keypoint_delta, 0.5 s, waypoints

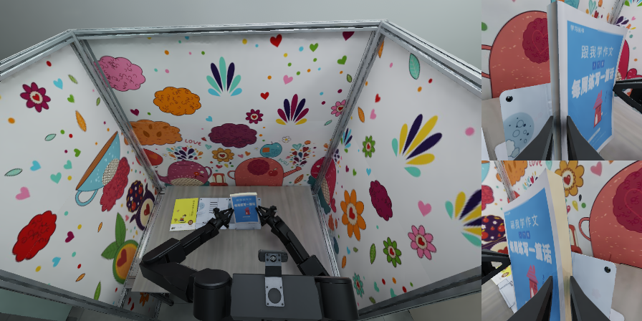R 67 1060 606, -67 -3 74, 72 23 65, 18. L -92 1072 602, 68 0 73, 71 -24 -67, 13. Camera 1254, -2 73 68, 100 3 0

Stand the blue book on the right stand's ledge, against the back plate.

R483524501511502512505506503 L499503524507516491515515487
